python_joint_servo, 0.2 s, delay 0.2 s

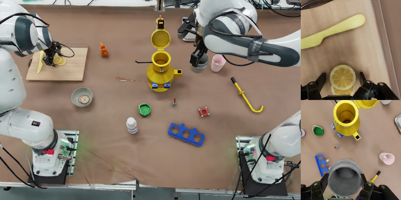R joints 36 -17 13 -123 2 106 -8, 300 -171 364, 0 -1 -100, 83 -56 1, 70. L joints -10 26 18 -130 -21 152 -52, 523 610 22, 0 0 -100, 96 -26 0, 75. Camera -285 17 1158, 44 2 -90, 3 -100 -1
right.servo_j([0.627, -0.299, 0.219, -2.150, 0.040, 1.854, -0.146])
right.gripper.move(0.070)
left.servo_j([-0.175, 0.448, 0.318, -2.264, -0.358, 2.658, -0.900])
left.gripper.move(0.075)

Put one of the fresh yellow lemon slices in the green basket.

right.gripper.move(0.030)
left.servo_j([-0.176, 0.448, 0.316, -2.267, -0.361, 2.662, -0.899])
left.gripper.move(0.068)
